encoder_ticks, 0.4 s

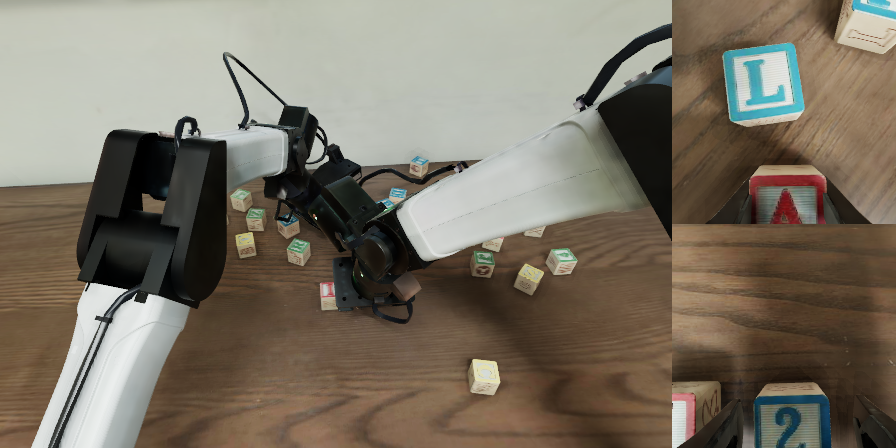R joints 36 115 68 -19 17 33, 385 -29 24, 48 -1 -88, 0 -100 1, 52. L joints -18 150 127 -39 18 28, 563 9 18, 33 -43 -84, -78 -62 1, 29. Camera -1 43 491, 76 -5 -65, -8 -100 -1
2459,3359,2822,1836,2243,2423,52,1839,3759,3498,1606,2250,2368,29

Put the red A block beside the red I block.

2440,3288,2847,1754,2210,2398,52,1836,3725,3600,1520,2240,2352,16
